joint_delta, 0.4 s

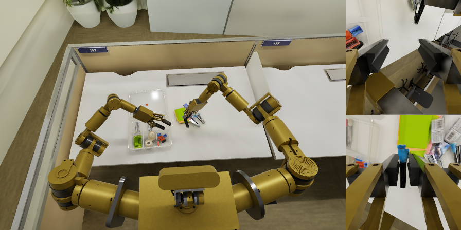R joints -22 76 42 -56 61 91 28, 499 -75 118, 4 32 -95, 31 -91 -29, 14. L joints 31 71 -46 -73 -88 79 -54, 420 65 155, -18 -75 -63, 11 -66 75, 50. Camera -86 43 1266, 46 -2 -89, -5 -100 -1

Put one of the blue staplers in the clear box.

R414459538406601401711486 L495500501502501501500501
